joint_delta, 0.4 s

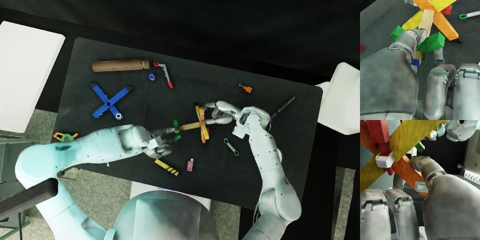R joints 58 -37 27 62 -54 44 -1, 451 -71 112, -54 82 -22, -68 -27 68, 24, tips -48 -80 197, -46 -112 198, -27 -79 96, -7 -82 91, 12 -87 82. L joints 103 -45 -40 110 91 -28 -13, 370 21 124, 45 -87 -21, -69 -19 -70, 25, tips -50 77 194, -49 111 194, -26 78 96, -7 82 92, 11 86 82. Camera 381 10 1287, 4 1 -100, 16 -99 0

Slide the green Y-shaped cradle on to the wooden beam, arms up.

R500500500500500500500476i500500500r500500500 L515463483520476500483505t500501500i500499500m500500500r500500500
